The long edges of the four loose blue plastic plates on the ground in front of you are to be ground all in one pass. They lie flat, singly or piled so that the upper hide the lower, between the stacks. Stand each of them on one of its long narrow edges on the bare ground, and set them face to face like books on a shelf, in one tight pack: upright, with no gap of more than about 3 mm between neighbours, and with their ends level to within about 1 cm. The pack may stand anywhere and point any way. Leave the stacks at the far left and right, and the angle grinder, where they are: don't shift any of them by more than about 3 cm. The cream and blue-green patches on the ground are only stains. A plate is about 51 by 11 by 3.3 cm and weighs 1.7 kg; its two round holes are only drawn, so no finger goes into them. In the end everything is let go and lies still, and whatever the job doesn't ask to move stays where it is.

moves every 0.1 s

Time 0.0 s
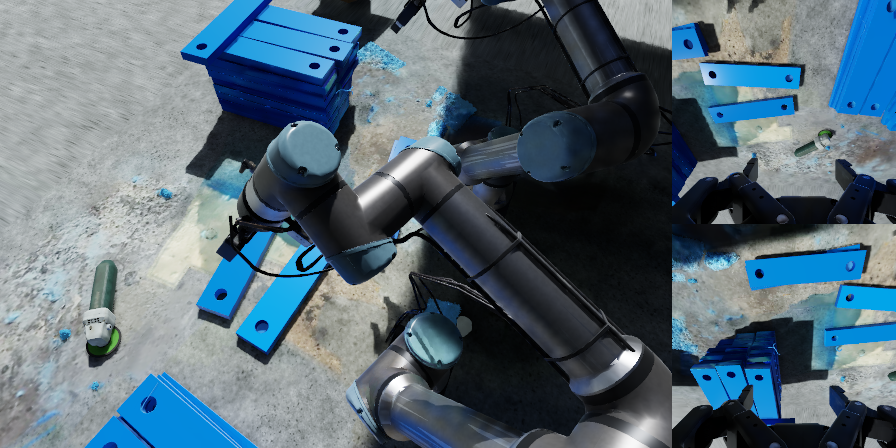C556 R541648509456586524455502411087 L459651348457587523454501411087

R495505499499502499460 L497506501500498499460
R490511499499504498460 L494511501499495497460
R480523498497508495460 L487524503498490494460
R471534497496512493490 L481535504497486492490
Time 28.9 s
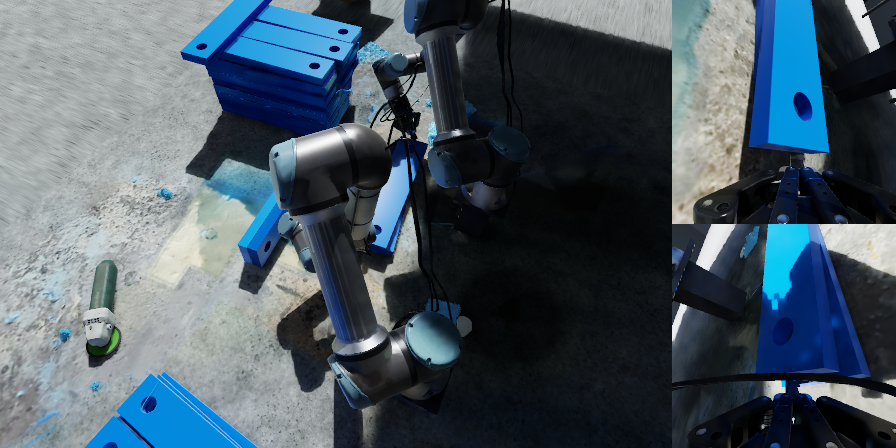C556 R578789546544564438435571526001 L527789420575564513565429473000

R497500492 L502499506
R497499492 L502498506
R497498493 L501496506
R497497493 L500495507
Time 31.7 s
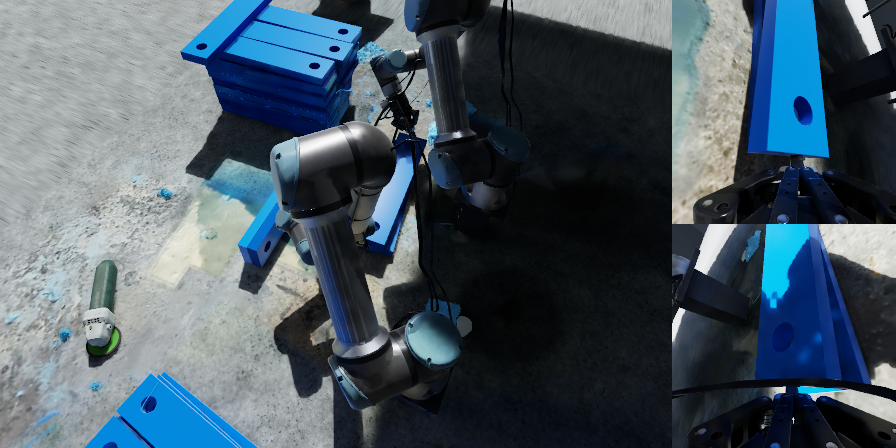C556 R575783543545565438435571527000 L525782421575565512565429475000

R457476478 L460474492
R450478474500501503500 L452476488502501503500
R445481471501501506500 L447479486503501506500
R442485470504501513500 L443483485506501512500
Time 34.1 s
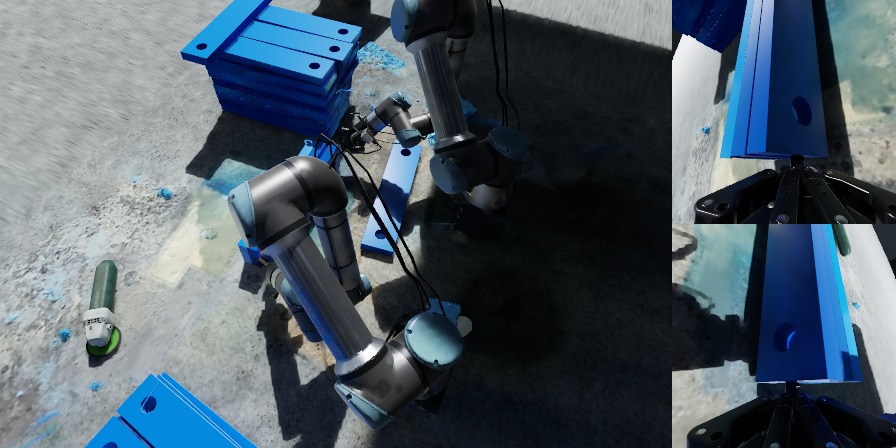C556 R500785524428569489432434530000 L446785402460569560569566470000

R480507498502499509500 L486504512505502508500
R485505498501499505500 L490502511504501505500
R488504497500499503500 L493502511503501502500
R490502497 L495500510
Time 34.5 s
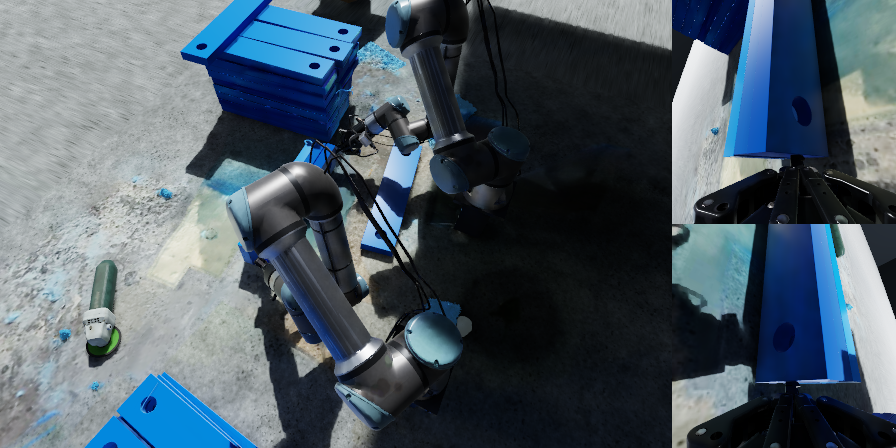C556 R496787525425565490435430529000 L443786404457566562565570471000

R491502496 L496500508
R492501496 L497499507
R493500496 L498499506
R494499496 L499499506
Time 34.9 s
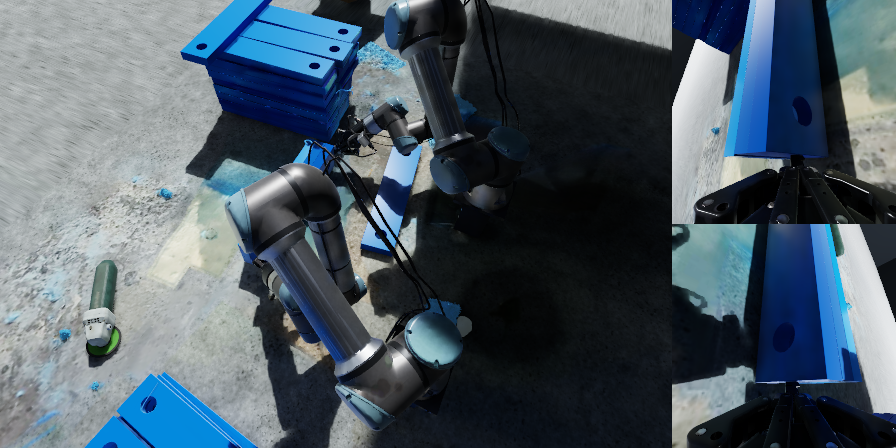C556 R495787525425565490435429529000 L442787404457565562565570471000

R494499496 L499498506
R498500502 L497500499
R501500508 L494501493
R503500511 L493501489
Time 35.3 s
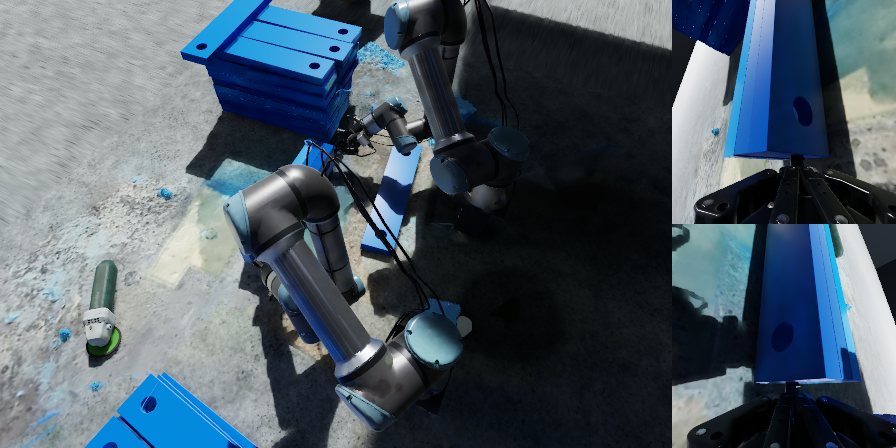C556 R495787526424565489435429529000 L442787404457565563565570471000

R506500514 L492501485
R505499513 L494501487
R503498509 L496500491
R501498506 L497499495
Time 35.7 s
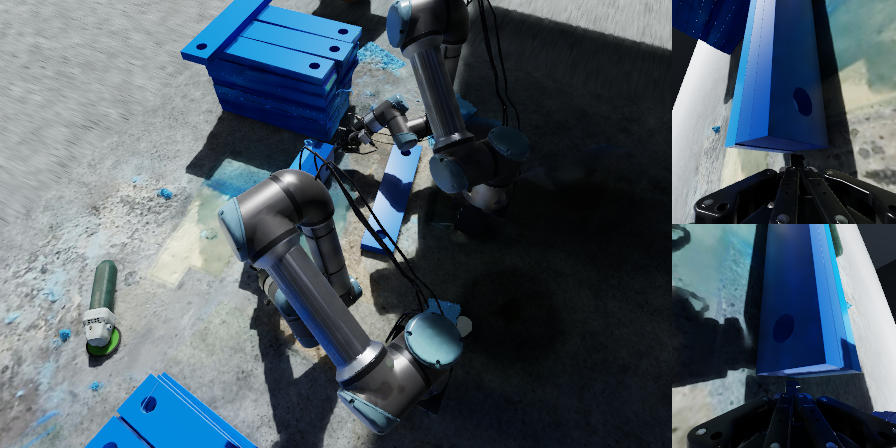C556 R496788529424565489435429529000 L440787401457565563565571471000

R500498503 L498499497
R500498502 L499499498
hold
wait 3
R506497501499500497500 L506498500498500497500
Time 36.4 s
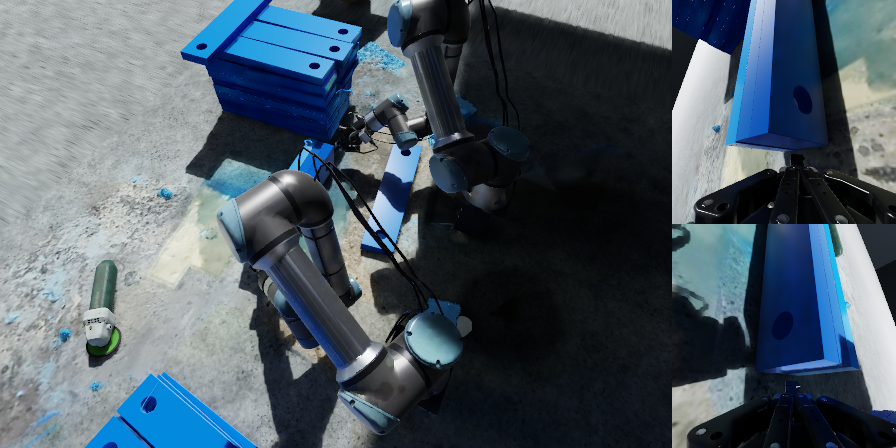C556 R496788529424564489435429529000 L440787401457565563565571471000

R514496502497500493500 L513496500497500494500
R530493505494500486500 L528494501493500486500
R545491507491500480500 L541492502490499480500
R564487511487499471500 L561490503486499471500
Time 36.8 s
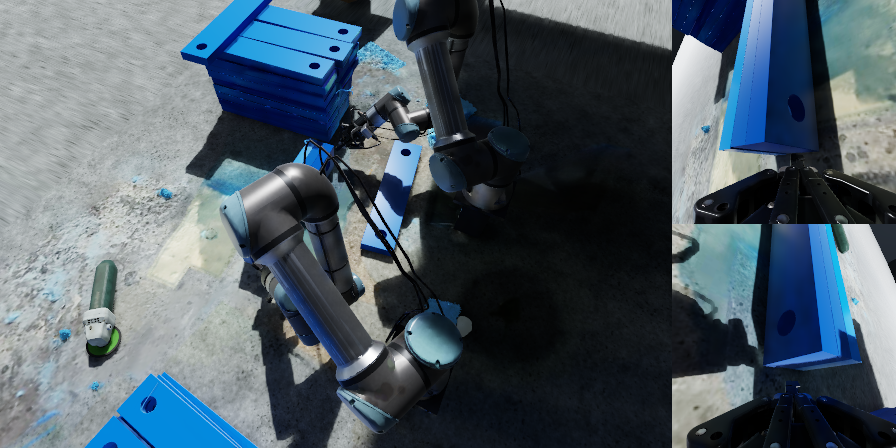C556 R502786531431571486429437532000 L445786401464571560571563468000

R580485514483498464500 L576490504483498464500
R593485518480498457500 L590490506480498457500
R601484522479498453500 L599490508479498453500
R604487524478498450500 L604491512478498450500
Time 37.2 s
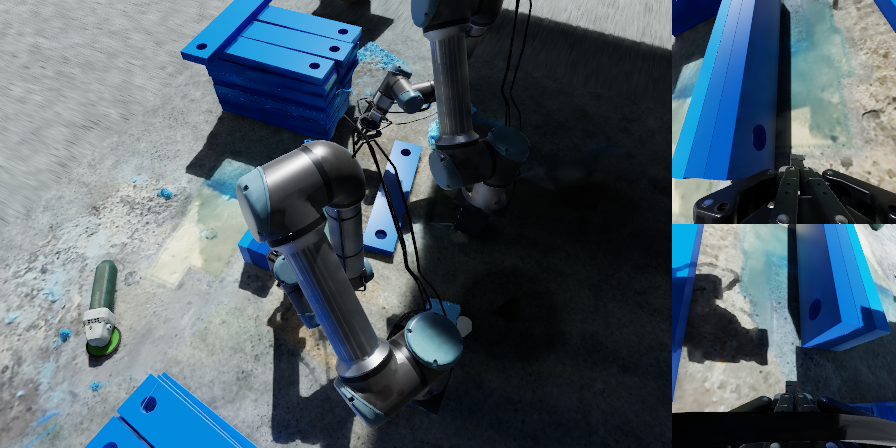C556 R522784536458587474413469538000 L465784403490587548587530462000

R605490526478498449500 L606492515477497449500
R604495526478498448500 L608494519477497448500
R603498526478498448500 L607496523477497448500
R600504524479498448500 L606500526478498449500
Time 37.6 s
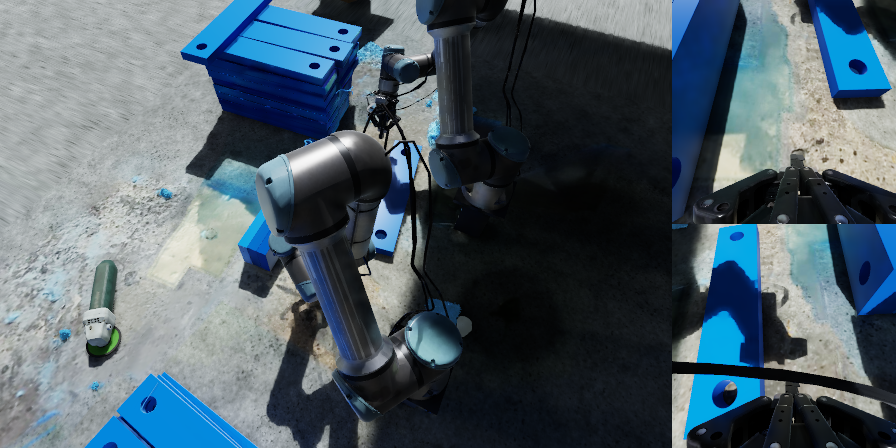C556 R544783542492591459408509539000 L487784407524591533592490462000

R597508521479498449500 L604504527478498450500
R588512517481498454500 L594508526481498455500
R578514514483499459500 L585512524483499459500
R563514510486500467500 L568513519487499467500
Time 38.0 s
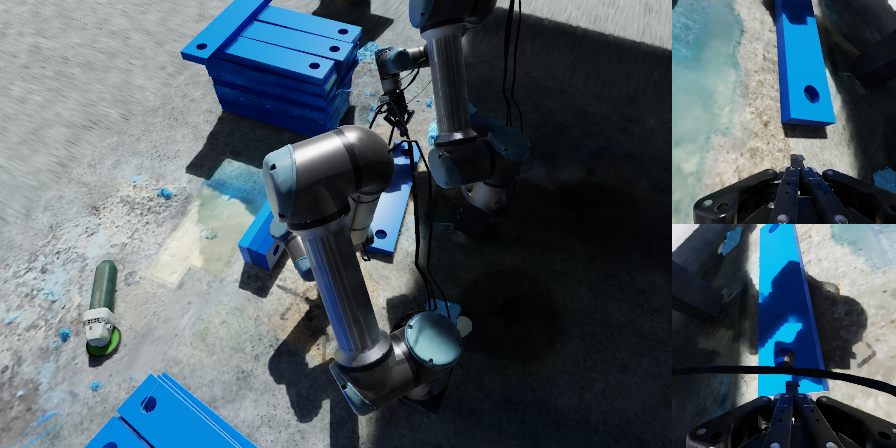C556 R568785547531576443422555532000 L514786414562577518578445469000

R550514506489501473500 L554513516490500473500
R534511504492501482500 L536510511493500482500
R521508502495500489500 L522507507496500489500
R511505501497500494500 L512504504497500494500
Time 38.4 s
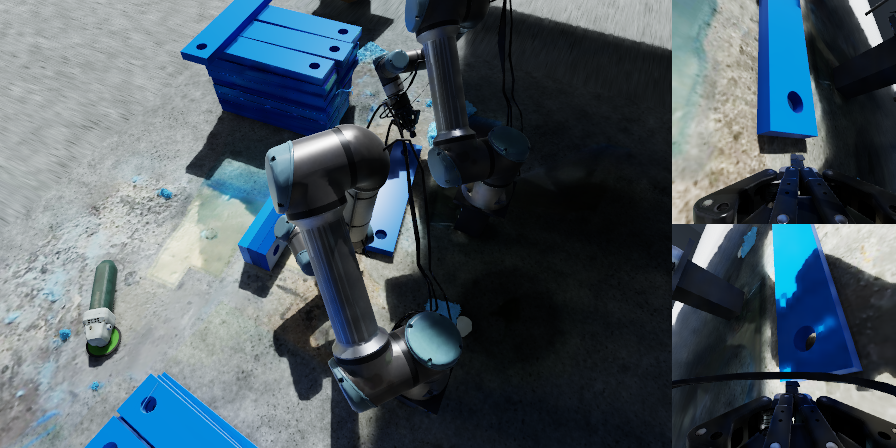C556 R578788548543566438433569527000 L524788417574566514567430473000

R506504500499500497500 L506502502499500497500
R503503499 L503501501
R501502499
R501502499
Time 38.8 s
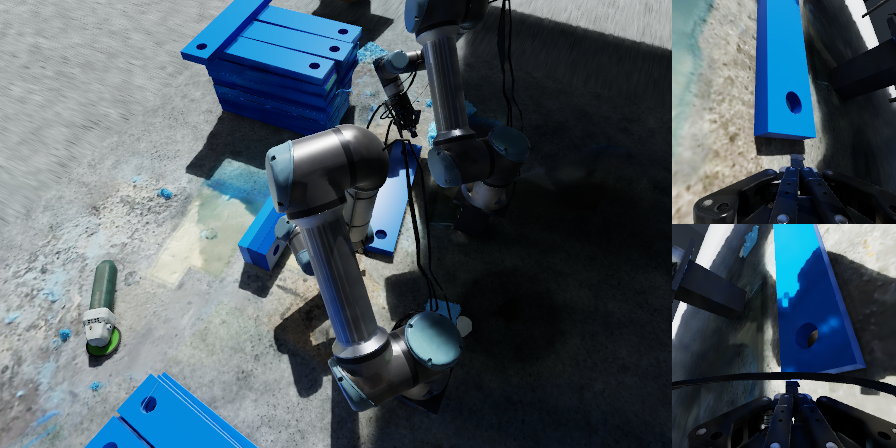C556 R579788549544565438435571527000 L525789417575564513565429474000

R501502499
R501502499
R501502499
R500502499
R500501499
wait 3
R493503506499496500500 L510502499500497500500
R486506512499492500500 L521505499500493500500
R483510514500491500500 L525509500499491500500
R483514512500491500500 L526513501499491500500
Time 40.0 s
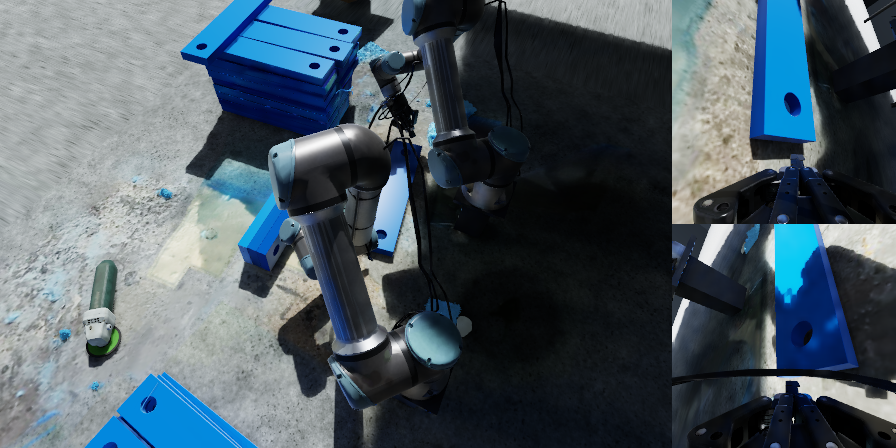C556 R577789550547564439434571524000 L528790417575564516566429476000

R486519506500493500500 L520519503499493500500
R490523501500496500500 L514523504500496500500
R493523497 L510523506
R495521494 L507522507
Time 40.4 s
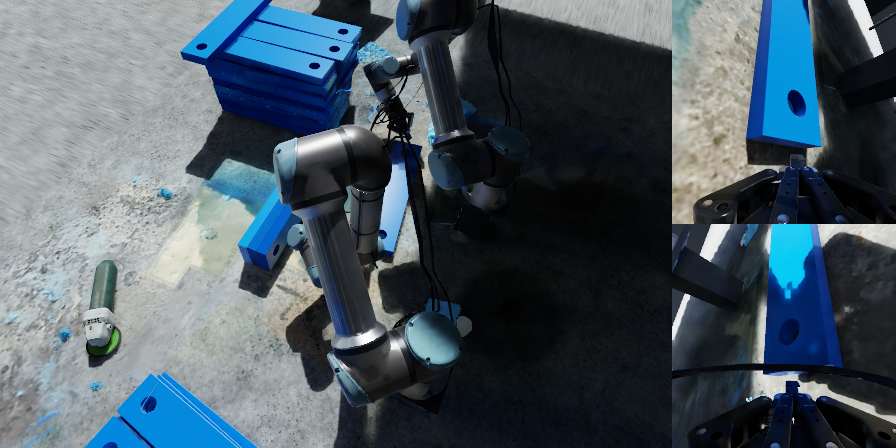C556 R574794551550564441433571521000 L532795418574565519567429479000

R496515493 L505516509
R496510492 L503510509
R497505492 L503505508
R497502492 L502501507
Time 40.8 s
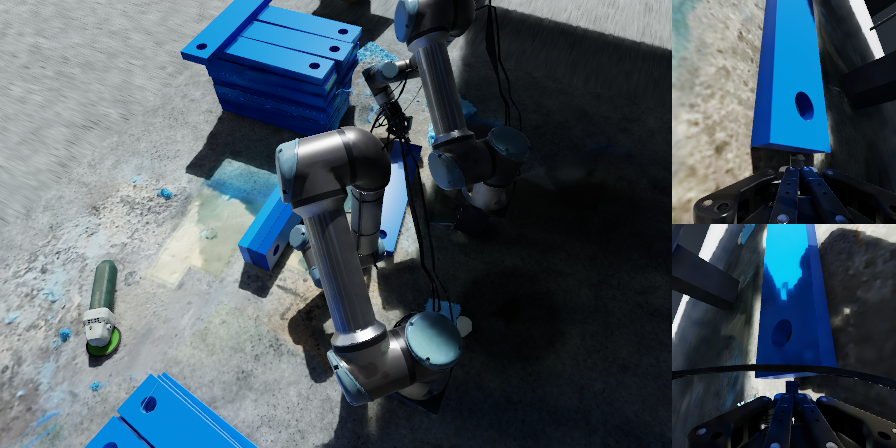C556 R573797550550564442433571521000 L533798420574565520567429479000

R497500493 L502499506
R497499493 L501498506
R498498493 L501496506
R498497494 L501495507
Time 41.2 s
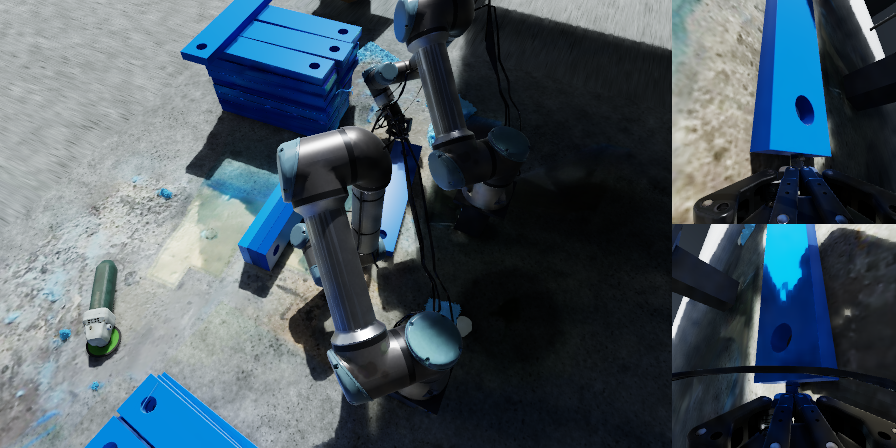C556 R573797548550564442433571521000 L534798421574565520567429479000

R498496494 L500493507
R498495493 L500491507
R498493493 L500489508
R497492493 L500487508
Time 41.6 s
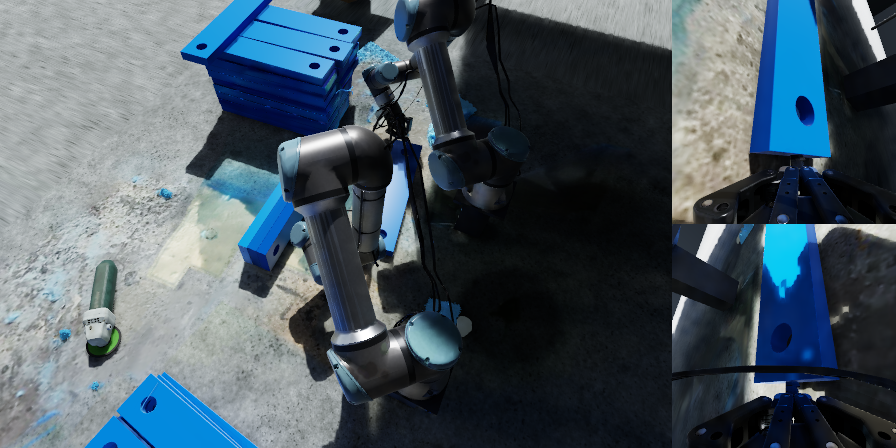C556 R573796548550565443433571522000 L534797422574565519567429480000

R497490492 L500485507
R497489492 L500484507
R498491491 L501486506
R497493491 L501489506
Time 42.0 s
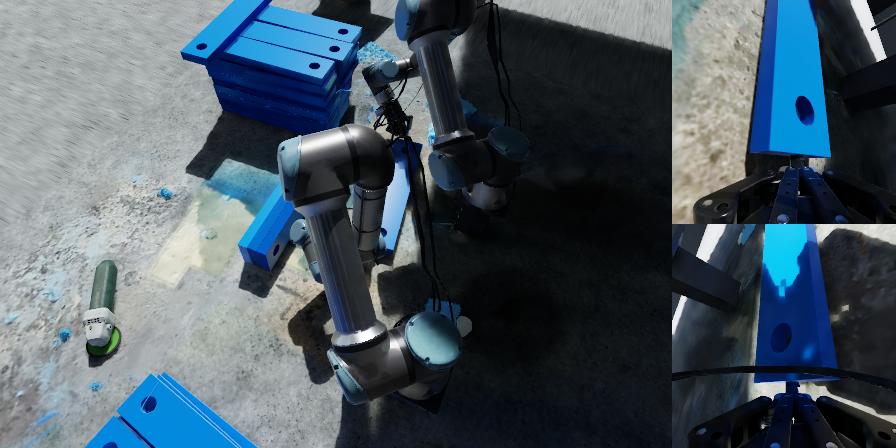C556 R573794548550565443433571522000 L534794422574565519568429480000

R497495492 L501492507
R497497492 L501494507
R497498492 L501494507
R498498492 L501495506
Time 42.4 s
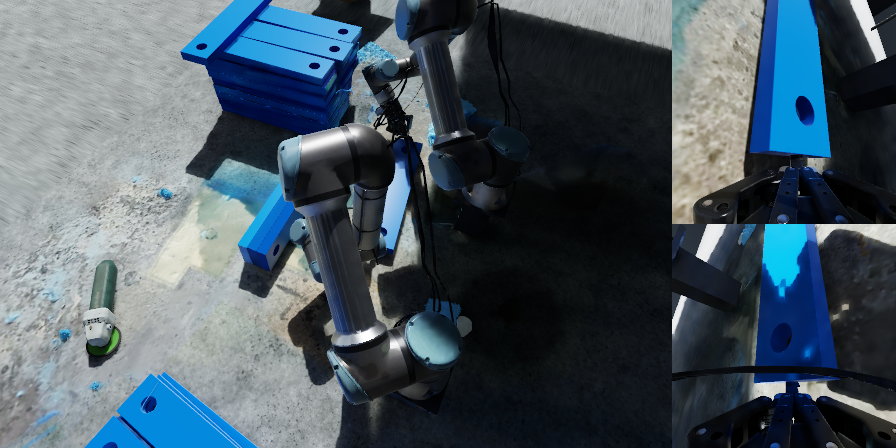C556 R573794548550565443433571522000 L534794422574565519568429480000

R498498492 L501495507
R497499492 L501496507
R497499492 L501496507
R497499492 L501496507
R497499492 L500496507
R497499492 L500496507
R497499492 L500496507
R497499492 L500496507
R494497490 L496493505
R490494489 L492490504
R482490485499500502500 L484486500502500501500
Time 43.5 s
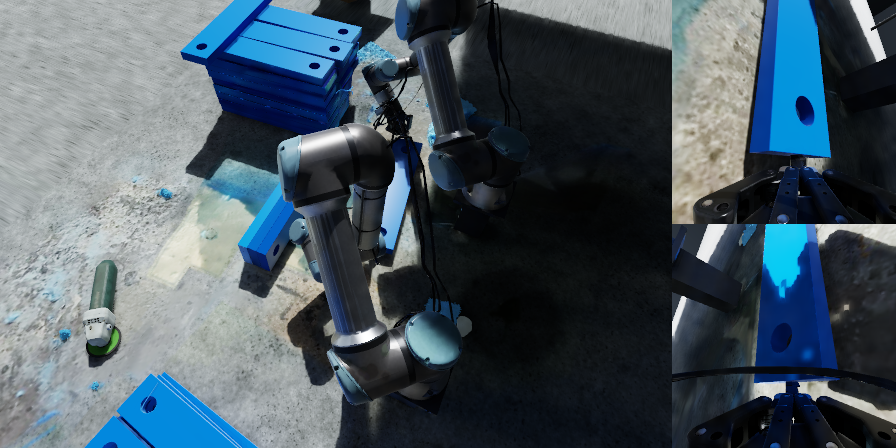C556 R572793548550565443433571522000 L533793422574565519567429480000

R475487482500500504500 L476483496502500503500
R465484476501501509500 L465481491504501509500
R459484471503501514500 L457480486506501514500
R453484466505501522500 L449481483508502521500
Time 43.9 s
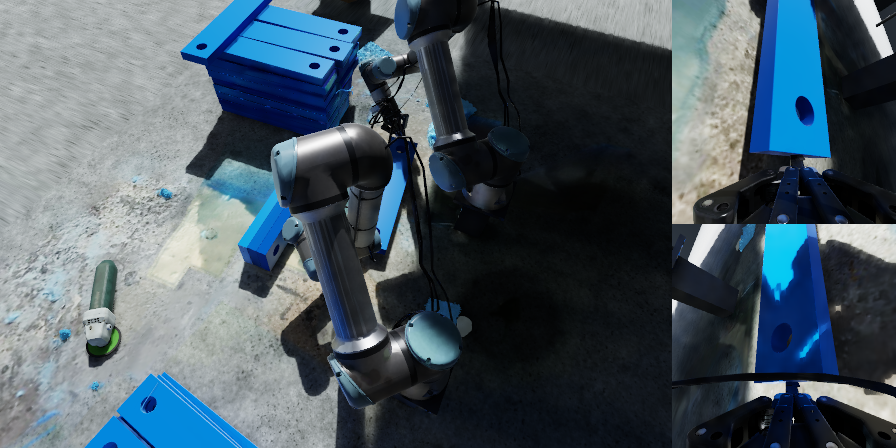C556 R566790545546569443429566523000 L526790419570569520572433479000

R449484463508501527500 L444481480510502527500
R447485461510502532500 L440482480512503531500
R447486461511502535500 L437482480513503534500
R447487461511503536500 L435483480514503536500
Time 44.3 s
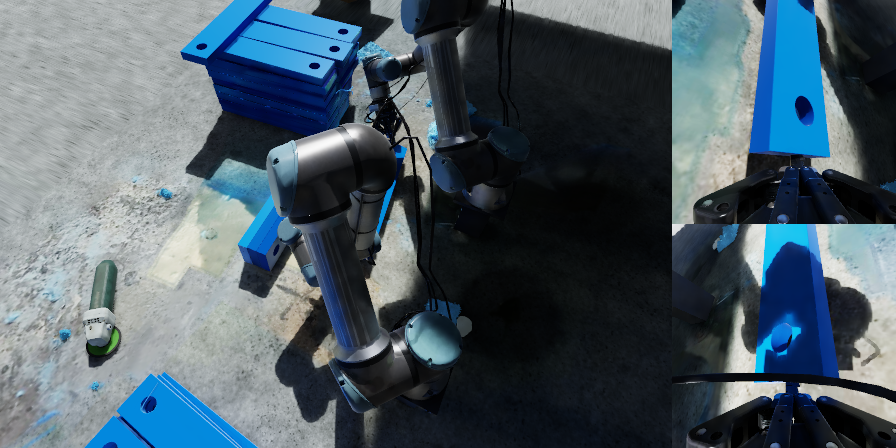C556 R554787539526582449415545529000 L512787413552582524585454473000

R447488460512503537500 L434484480514503537500
R447489461512503537500 L434485481515504537500
R447490461513503538500 L434486482515504537500
R446490462513503538500 L433488482515504537500
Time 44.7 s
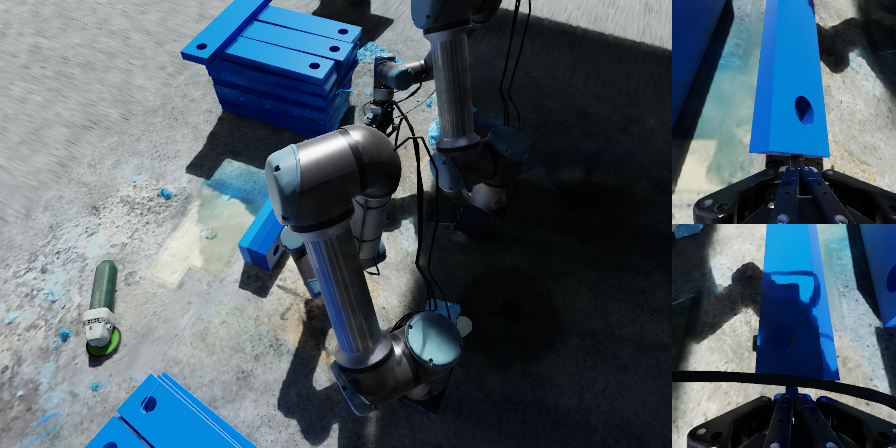C556 R542785531498591459407514535000 L496785407526591532593485466000

R446491462513503538500 L433488483515504537500
R446491464513503537500 L433490484516504537500
R445492464514503537500 L434492484516504537500
R444492466514503537500 L434494485516504537500
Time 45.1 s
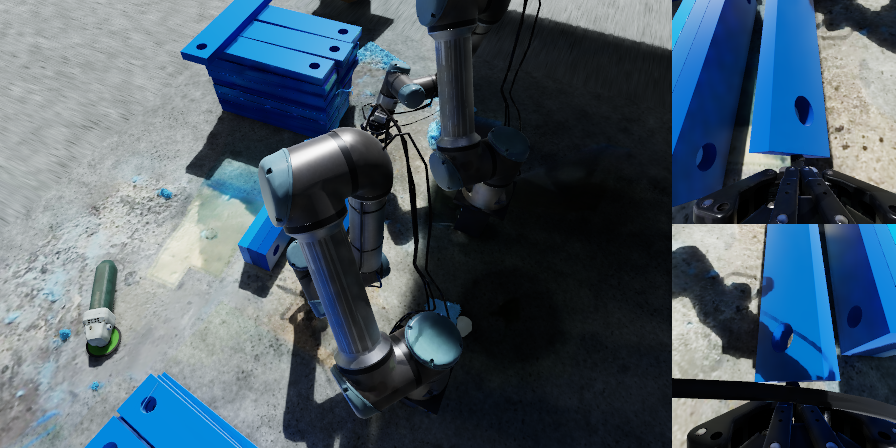C556 R530784525469590470409481537000 L480783403499591542591518464000

R443493468514502537500 L435495486516504537500
R443496472514501536500 L437498489516503536500
R443498475513501535500 L439500492516503535500
R447501481512500532500 L445502497515503531500
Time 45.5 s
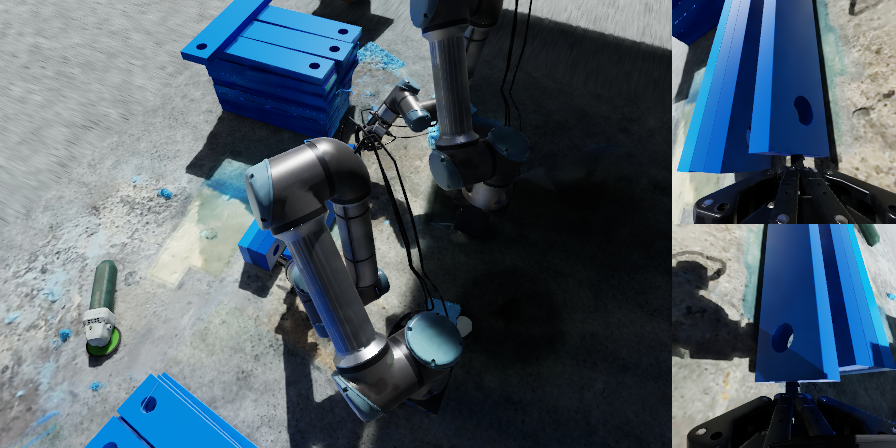C556 R517783521443580482420451534000 L464783399474581553580549465000

R451504486511500529500 L450503502514502528500
R460505491509500523500 L461503507511502522500
R467505495507500519500 L470502510509502518500
R475505497504500513500 L479502511507502512500
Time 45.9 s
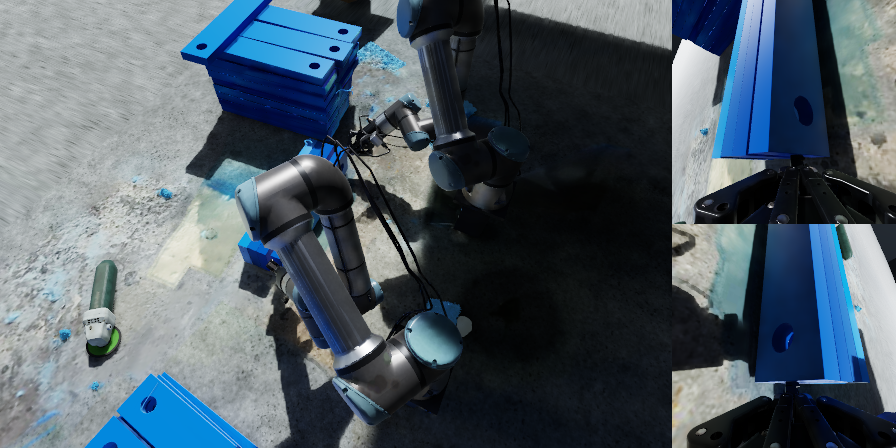C556 R507785520428568489432433530000 L453785399460569560568567470000

R481505499502499508500 L486502512505502507500
R485505499501499505500 L491502512503501504500
R488504498 L494502511502501502500
R490503497 L496501509
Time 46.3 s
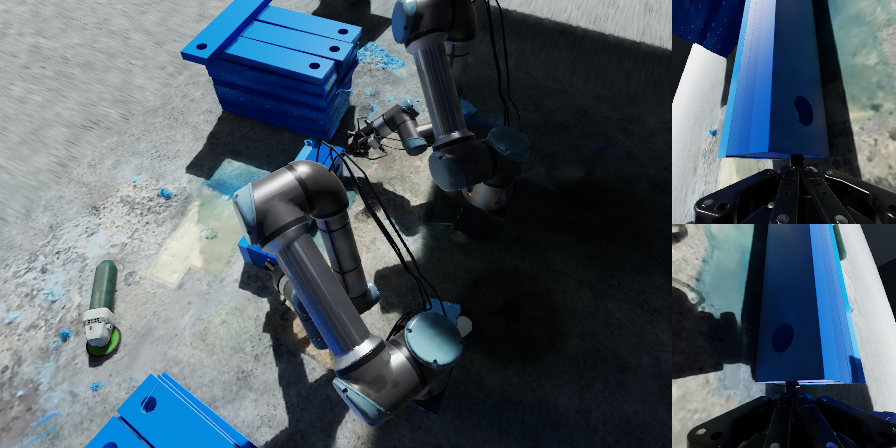C556 R504786521425565491435429529000 L450786400457566562565570471000

R491502497 L497501508
R493501496 L498501507
R493501496 L499500506
R494500496 L499500506
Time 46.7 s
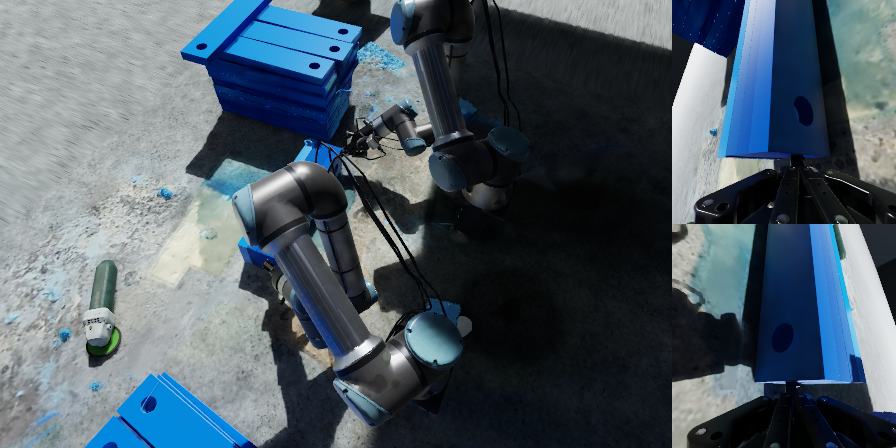C556 R503787522424565491436429528000 L449787401457565562565571471000

R494500496 L499499505
R500500500500500500500 L500500500500500500500
hold
L505498500
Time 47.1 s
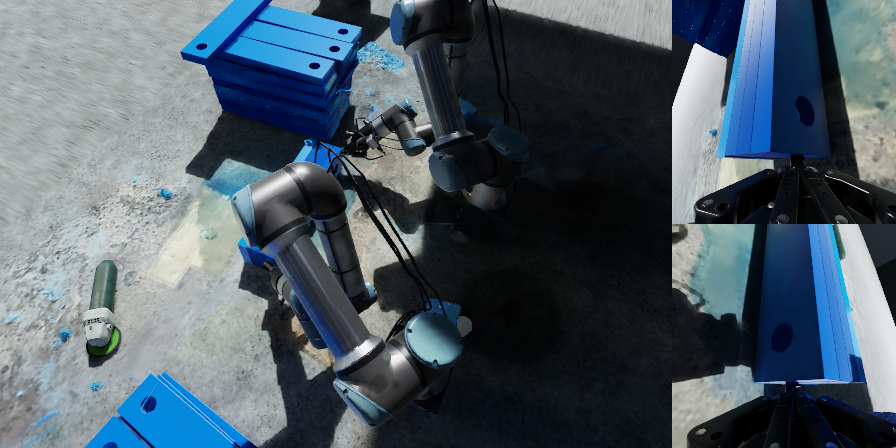C556 R503787522424565490436429529000 L449787401457565562565571471000

L505498500
L505498500
L504498500
L502499500
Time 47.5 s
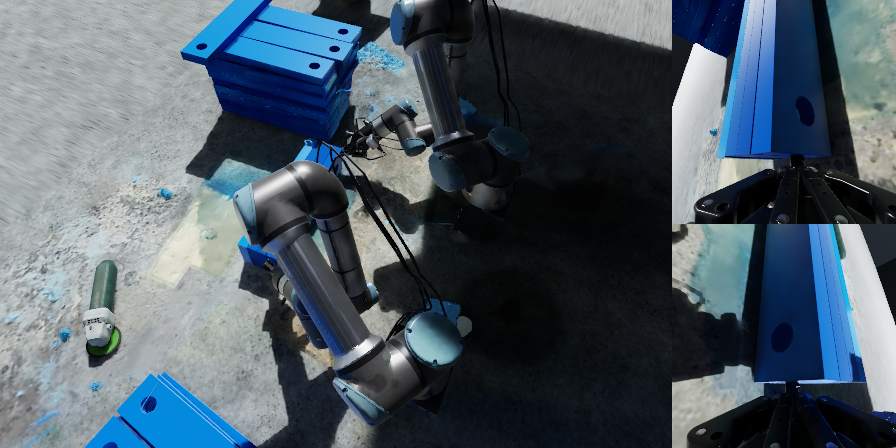C556 R503787522424565491436429528000 L450786401456565562565571471000

L502499501
hold
R502500504 L499499496
R504500508 L497499492501501500500
R505500511499499501500 L496499489
R505499514 L494500487502501500500
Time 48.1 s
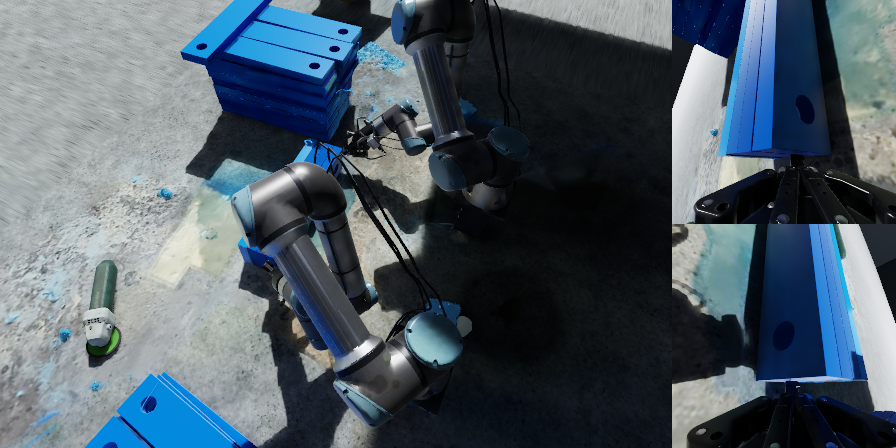C556 R504787523424565490435429529000 L449786400457565563564571471000

R503498512 L496500489
R502498509 L497500493
R501498506 L498500496
R500499504 L499500498
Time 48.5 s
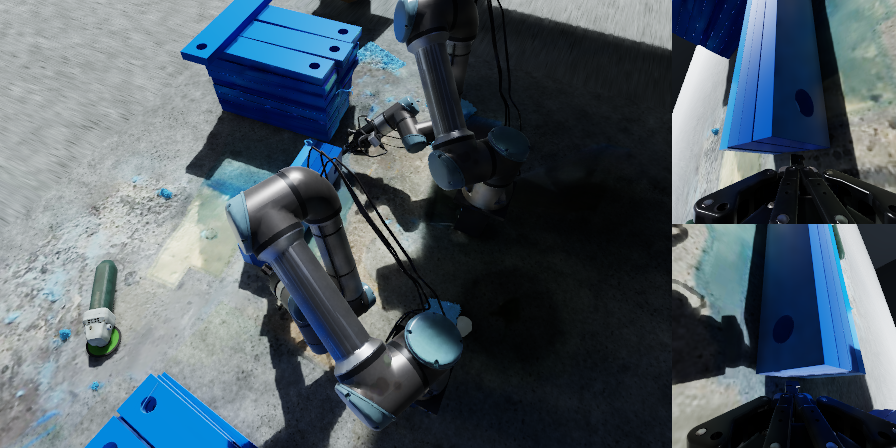C556 R504787525424564489436429529000 L448786398457564564564571471000

R500499503
R500499502
R500499502
R499499502
R499499502
R499499501
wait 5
R506503498 L507504496
R513506494 L514508493
R521515490500499499500 L523517489
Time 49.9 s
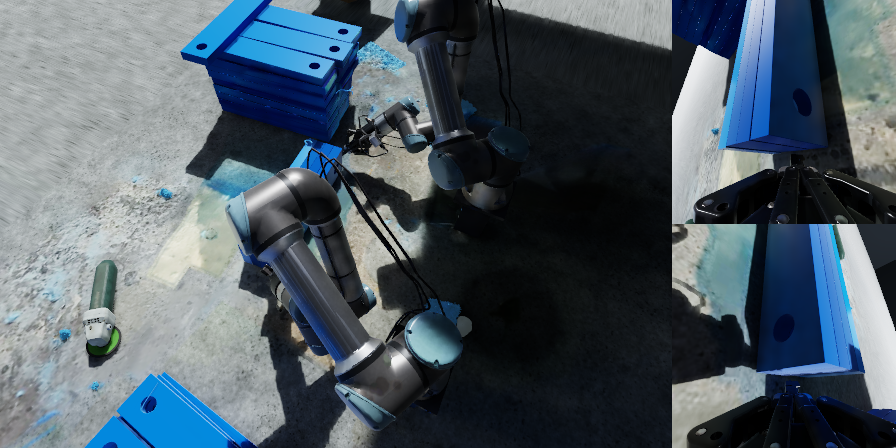C556 R505787525424564490436429528000 L449787397457564564564571472000

R527523486 L530524486500499499500
R519523477 L531524498
R509521470 L529522510
R498515466 L523516522
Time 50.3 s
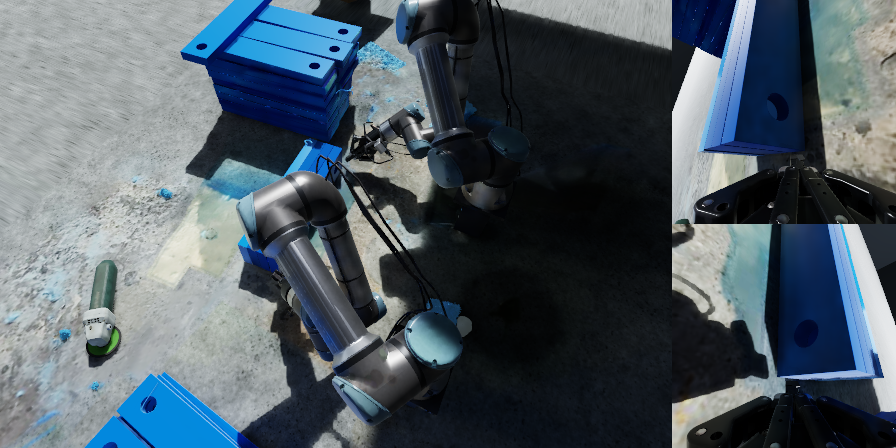C556 R510792521424565489435429528000 L456792396457564563565571472000

R491510465 L519511530
R487506469 L512507530
R486504475 L507504528
R488503483 L502503520
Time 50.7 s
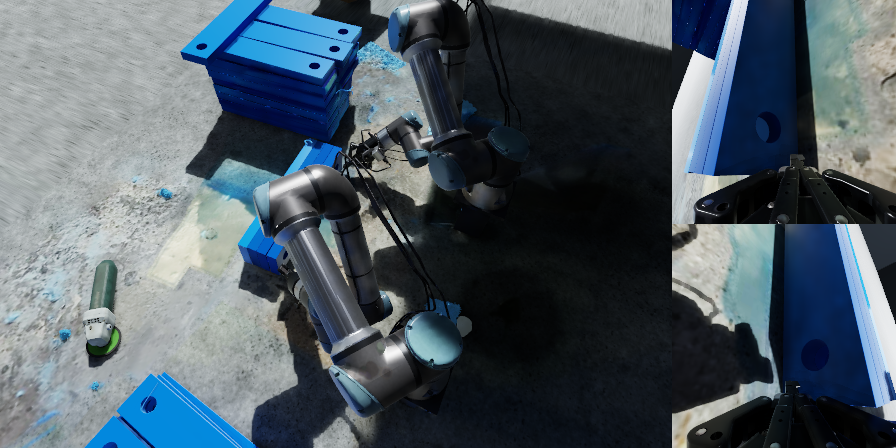C556 R507794513424565489435429528000 L460795403457565563565571472000

R490502490 L498501515
R492502496 L496499510
R494501499 L496499506
R496501500 L496499504
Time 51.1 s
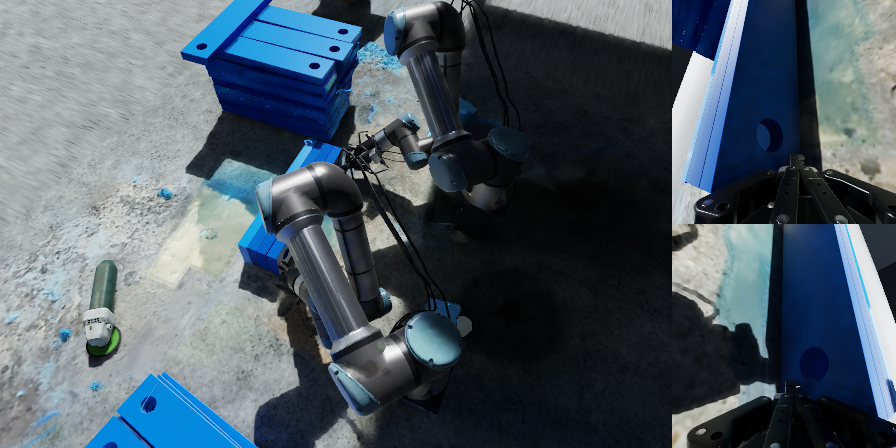C556 R505794512425565489435429528000 L459795406457565563565571472000

R497501500 L496499503
R498501500 L496499503
R498501501 L496499502
R497501501 L496499502
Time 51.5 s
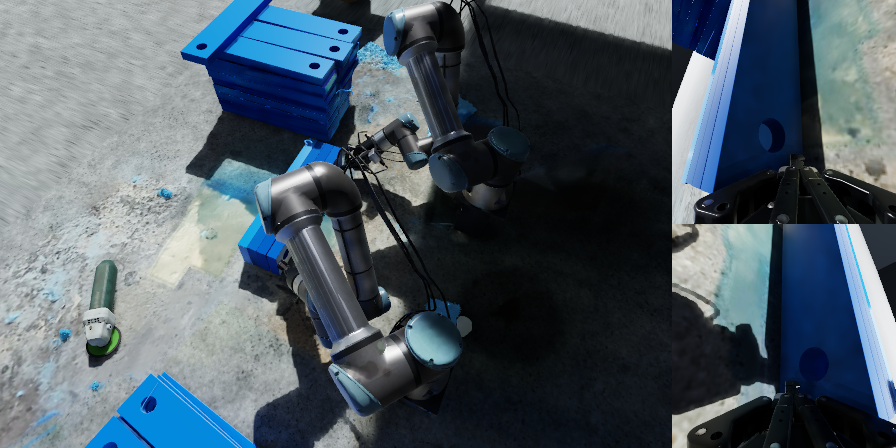C556 R504794512425565489435429528000 L459795406457565563565571472000

R497501501 L496499502
R498500501 L497499502
L498499502
R503499501 L501498497
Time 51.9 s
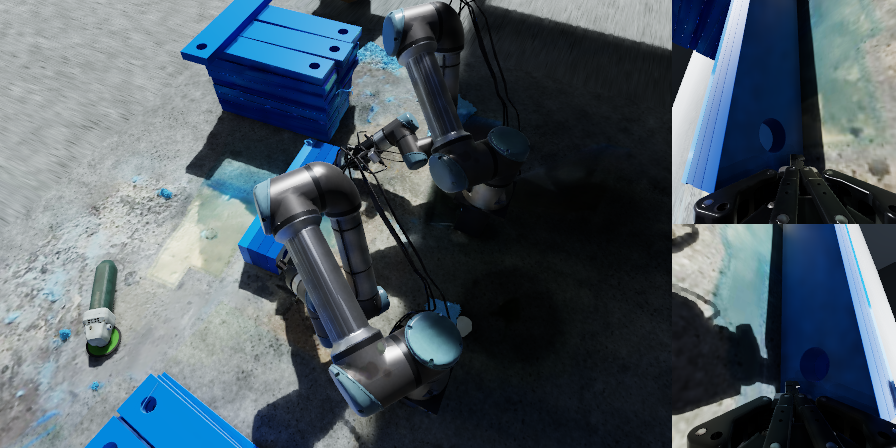C556 R504794512425565489435429528000 L458795406457565563565571472000

R508497502 L503496493
R514491510 L501490483
R519485518 L499485474
R522479529 L493480465
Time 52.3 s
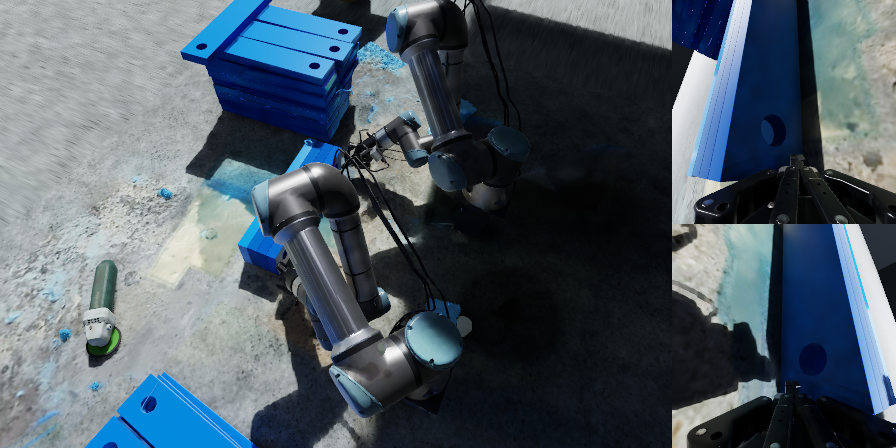C556 R507793514425565489435429528000 L458793403457564563565571472000

R523475537 L487474459
R518480531 L488478467
R512485523 L491484476
R507491513 L495490486
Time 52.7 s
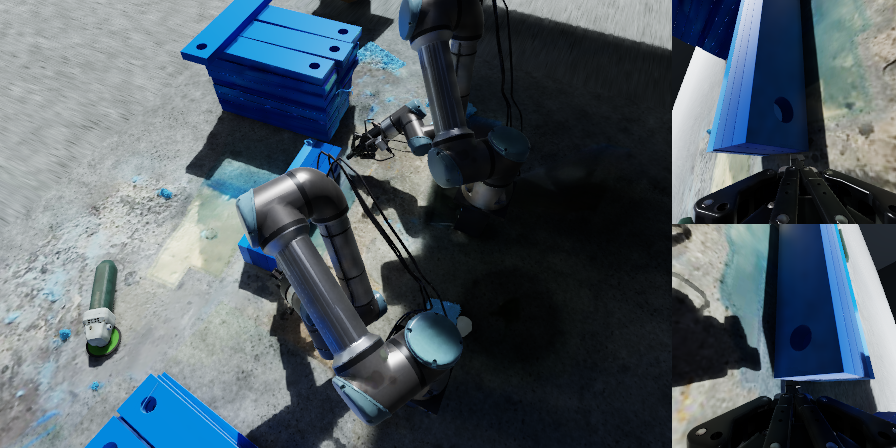C556 R511788521425565489435429528000 L456788395457565563565571472000

R504495507 L498495493
R502498503 L499497497
R501499502 L500498499
hold
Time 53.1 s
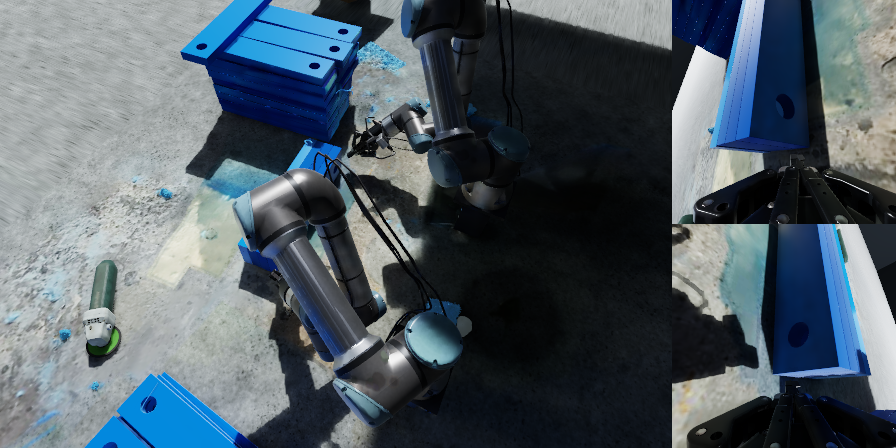C556 R511787522425565489435429528000 L455788394457565563565571472000

hold
hold
R500493502499500499540 L498492499499501499540
R500486502499500497540 L497485499498501497540
R494473506497500494540 L490472499497501494540
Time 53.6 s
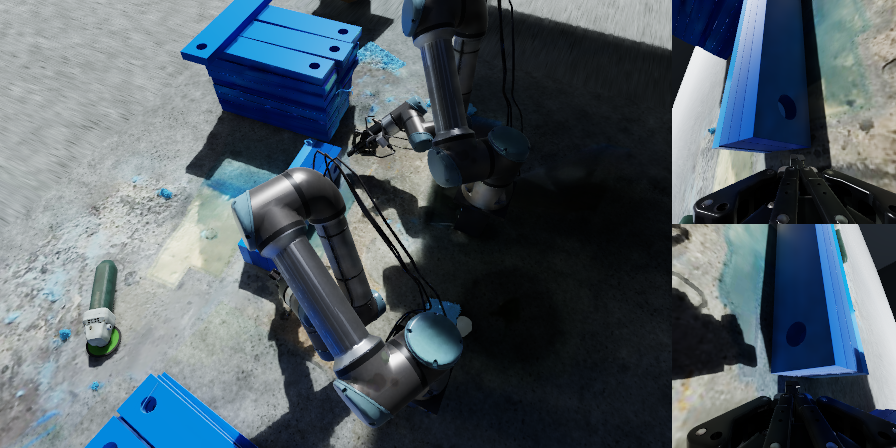C556 R511785523425565489435430528007 L455786394458565563565570471008

R487462509496500491540 L483461500496501491540
R475450515494500488540 L470448503495500488540
R464441522494500486540 L458439505494500485540
R460441524493500485540 L454439508493500485540
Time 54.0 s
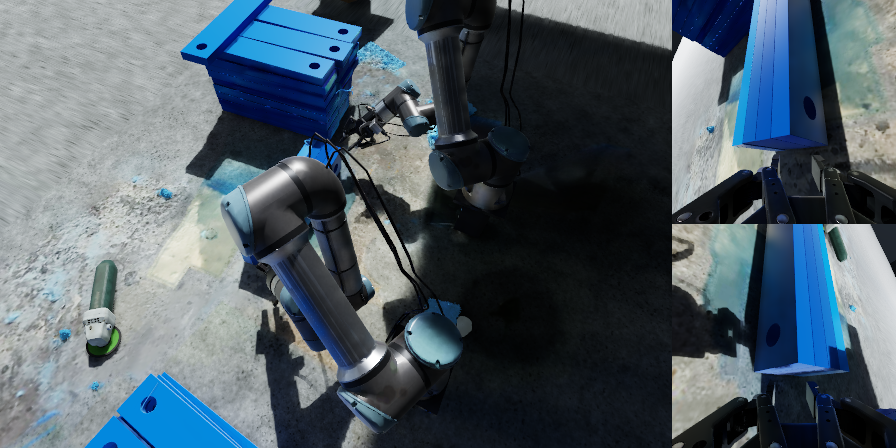C556 R506775527431571486429437531046 L448775395464571560571562468047

R459443525493500485540 L452441510493500485540
R467453522494500487536 L460451510494500488533
R475463518495500489521 L469461509495500490518
R484475512497500493509 L479474506497500493508
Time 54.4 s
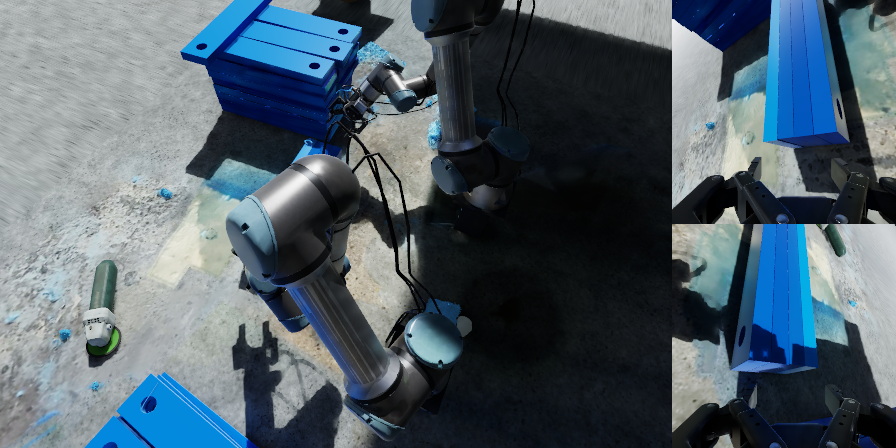C556 R498764532439578482422447534084 L439763397473578556578553465084

R491485507498500496507 L487484504498500496507
R495492504 L493491502
R498496501 L496495501
L498497501
